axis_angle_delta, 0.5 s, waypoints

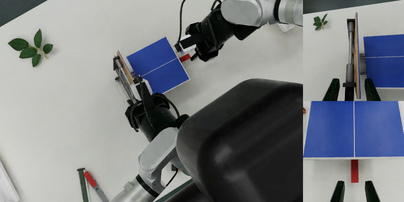R 357 -201 76, 5 52 -85, 99 -10 0, 30. L 307 16 152, 71 0 -70, -10 -99 -10, 40. Camera 156 80 1167, 13 -9 -99, -56 -83 0

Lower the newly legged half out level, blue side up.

right position: 0.0 0.0 0.0; gripper: 3.0
left position: 0.0 0.1 0.0; rotation: 1.00 0.03 0.08 0.2; gripper: 0.0
